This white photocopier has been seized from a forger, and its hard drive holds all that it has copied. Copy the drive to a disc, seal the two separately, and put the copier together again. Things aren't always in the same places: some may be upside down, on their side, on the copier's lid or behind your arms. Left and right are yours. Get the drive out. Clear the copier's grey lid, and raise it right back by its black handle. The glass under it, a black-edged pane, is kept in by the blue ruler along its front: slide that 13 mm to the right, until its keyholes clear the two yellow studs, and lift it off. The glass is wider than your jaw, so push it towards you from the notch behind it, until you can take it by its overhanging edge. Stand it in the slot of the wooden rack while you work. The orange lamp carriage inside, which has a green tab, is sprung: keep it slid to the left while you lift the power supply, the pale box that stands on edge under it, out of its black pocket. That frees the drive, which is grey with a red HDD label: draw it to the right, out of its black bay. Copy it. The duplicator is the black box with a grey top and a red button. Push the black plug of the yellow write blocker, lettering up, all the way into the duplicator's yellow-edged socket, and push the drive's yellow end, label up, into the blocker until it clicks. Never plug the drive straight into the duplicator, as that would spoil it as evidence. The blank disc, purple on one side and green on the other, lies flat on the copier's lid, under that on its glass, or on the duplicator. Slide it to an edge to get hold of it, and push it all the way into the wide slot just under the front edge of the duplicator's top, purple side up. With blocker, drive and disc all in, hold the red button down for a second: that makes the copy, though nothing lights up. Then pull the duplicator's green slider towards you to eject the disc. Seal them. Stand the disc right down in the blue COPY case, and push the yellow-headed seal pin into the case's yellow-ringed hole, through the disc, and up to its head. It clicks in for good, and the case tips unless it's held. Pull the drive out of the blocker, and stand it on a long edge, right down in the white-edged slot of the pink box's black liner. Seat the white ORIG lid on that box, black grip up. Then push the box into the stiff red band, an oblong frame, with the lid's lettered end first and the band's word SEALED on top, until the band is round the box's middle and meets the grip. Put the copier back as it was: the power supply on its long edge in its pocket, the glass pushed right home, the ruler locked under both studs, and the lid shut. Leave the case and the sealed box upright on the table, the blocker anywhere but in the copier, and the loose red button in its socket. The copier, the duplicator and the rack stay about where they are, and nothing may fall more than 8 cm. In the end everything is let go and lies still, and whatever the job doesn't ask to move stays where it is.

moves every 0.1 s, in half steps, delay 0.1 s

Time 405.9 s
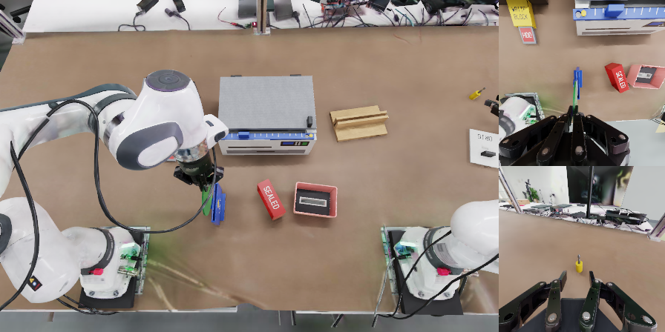C571 R734723397469554578592498538049e679600313 L466675297499596474600500495004e375565250

R503516495
R501508498
hold
R496496501
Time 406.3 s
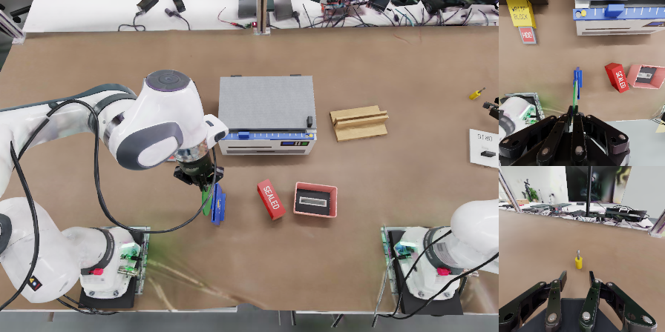C571 R735726396469555578593499538049e680601313 L466675297499596474600500495004e375565250

R496494501
R496496499
R495496497
R495498497
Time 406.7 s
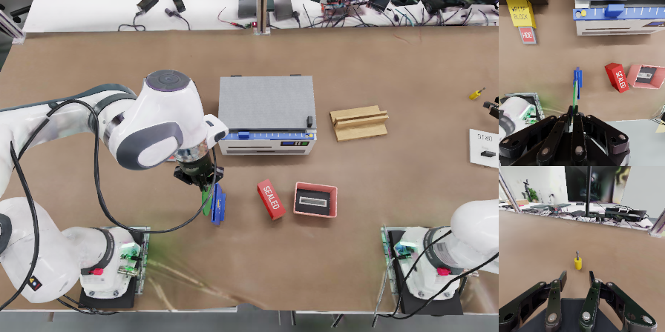C571 R735725396469554578593500538049e680601313 L466675297499596474600500495004e375565250

R495498497
R495498497
R495498497
R495498497
R495498497
R497496497
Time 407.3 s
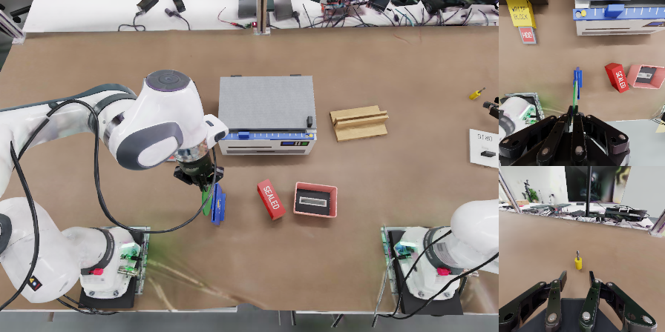C571 R734725396468555578593500538049e680601313 L466675297499596474600500495004e375565250

R497496497
R498496499
R499496498
R499496498
R499496498
R499496498 L504514501501496504497
R499496498 L511526501501494504497
L509536502500494506497
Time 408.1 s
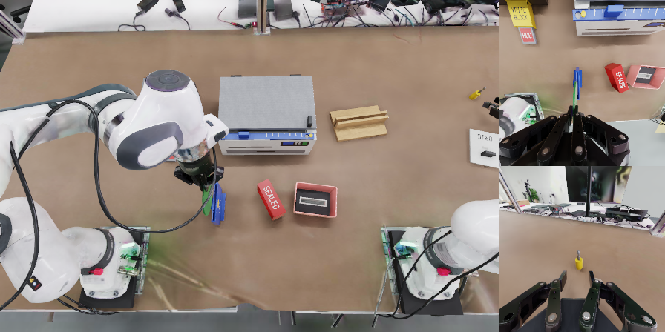C571 R734725396468555577592500538049e680601313 L466675297499597474600500495004e375565250

L506544500499496504497
L504538501
R497502497 L502534501
R497502497 L502530501
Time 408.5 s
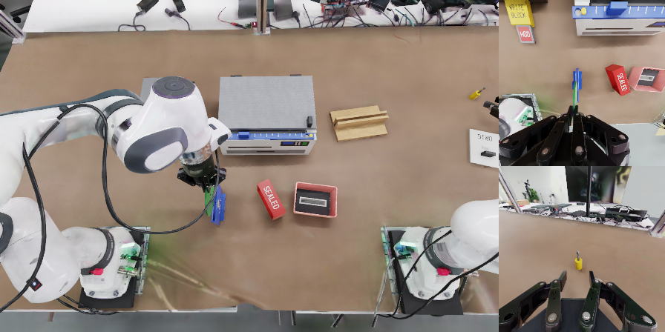C571 R734725396468555577592500538049e680601313 L467679297499597474600501497004e377565252

L502528499
L502528499
L501528498
L503530497
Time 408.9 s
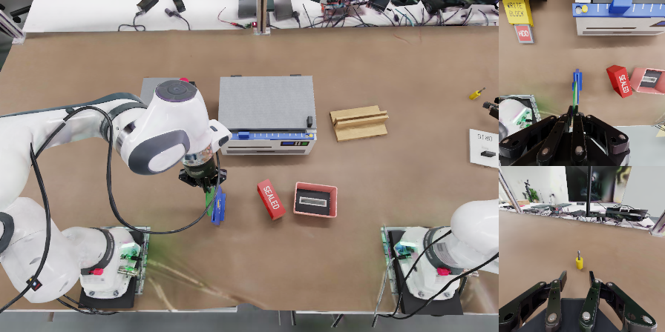C571 R734725396468555577592500538049e680601313 L467682297498597475600501497004e379565253

L503526497
L503520497
L503514497
L503510497
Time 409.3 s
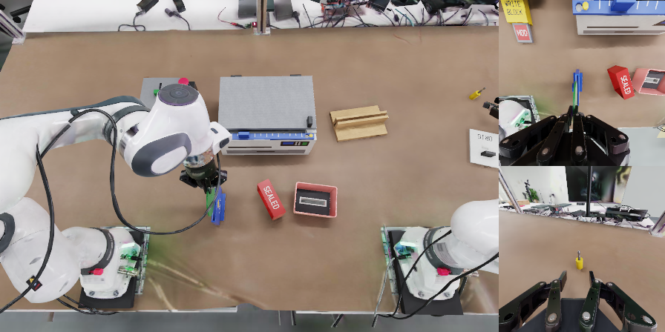C571 R734725396468555577592500538049e680601313 L467684297498597475600501497004e380565254

L503510497
L503508497
L504508499
L502504499
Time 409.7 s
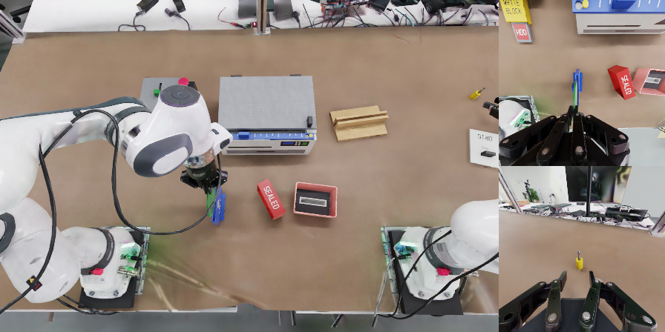C571 R734725396468555577592500538049e680601313 L467685297498597474600502497004e380565254

hold
hold
L502496499
L502496499
L502496499
hold
L501496502
L501496502
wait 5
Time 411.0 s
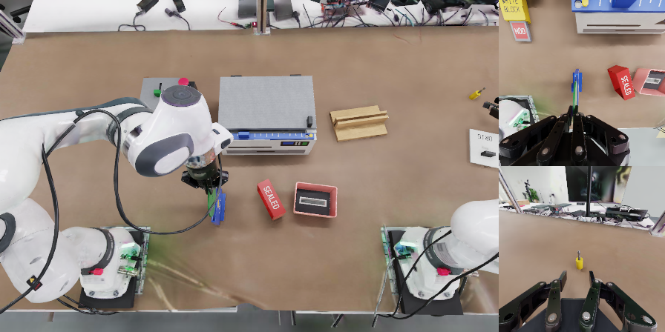C571 R734725396468555577592500538049e680601313 L468686297498597474600501498004e381565255

hold
L498504499
L498508499
L498512499
L497516497502500499497
L497520497
L497524497503500497497
L497522497
L495520495
L495514495
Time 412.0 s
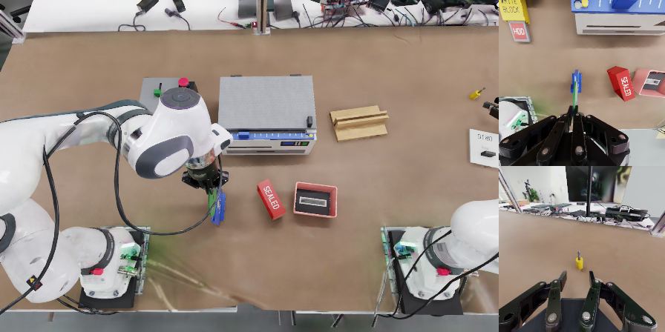C571 R734725396468555577592500538049e680601313 L468687297499597475600501498004e381565255

L496512495
L496512495
L497512497
L497510497
L497508497
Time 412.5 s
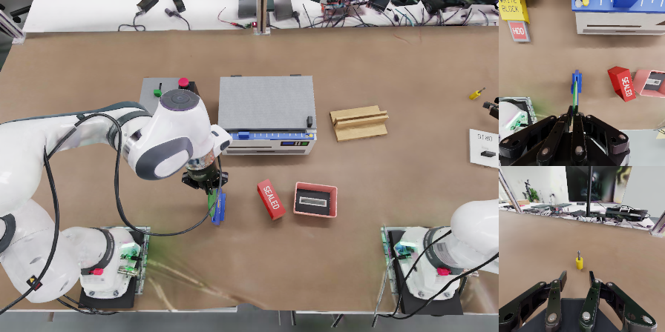C571 R734725396468555577592500538049e680601313 L467688297499597475600500498004e381565255

L499502498
hold
hold
hold
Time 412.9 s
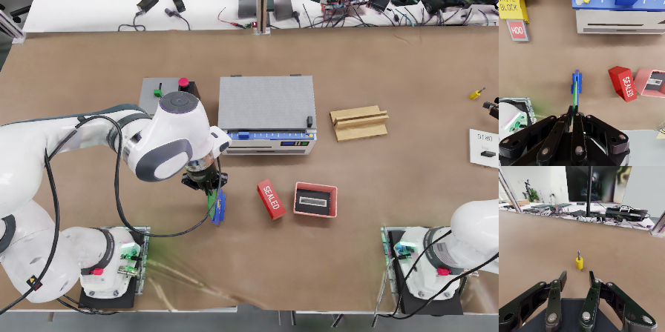C571 R734725396468555577592500538049e680601313 L467689297499597475600500498004e381565255

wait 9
L502504499
L502510499499500502497
L502514499
L502520499
L502526501
L502528501
L502534501
L502536501
L502536501
L502538499
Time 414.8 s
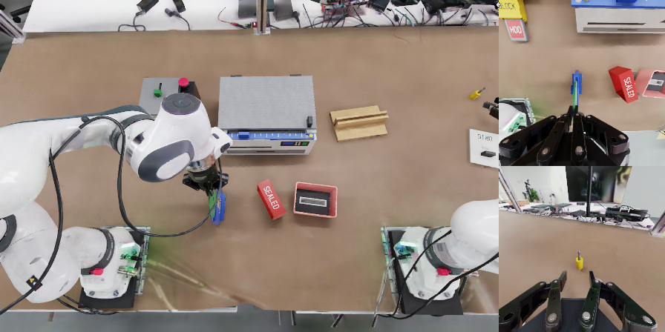C571 R734725396468555577592500538049e680601313 L467691297499597475600500498004e382565256

L502538499
L500536500
L500536500499502502497
L502536499
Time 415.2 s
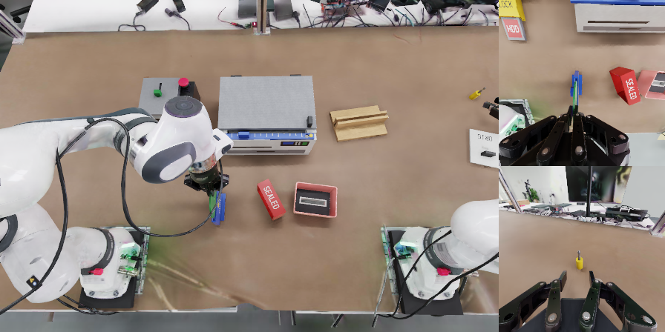C571 R734725396468555577592500538049e680601313 L467693297499597475600501498004e384565257

L501536498
L499536498
L500538500
L500536500
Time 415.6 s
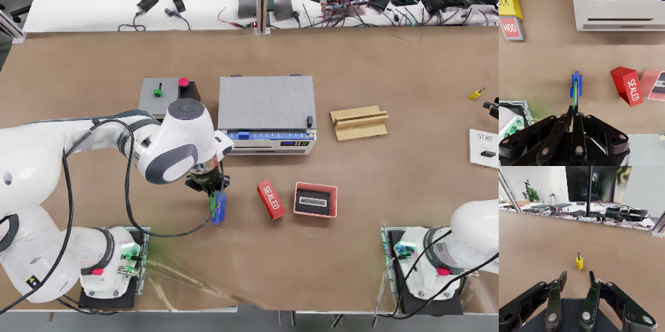C571 R734725396468555577592500538049e680601313 L468696297498597475600501497004e385565258

L499536498
L499536498
L499536498
L499536496
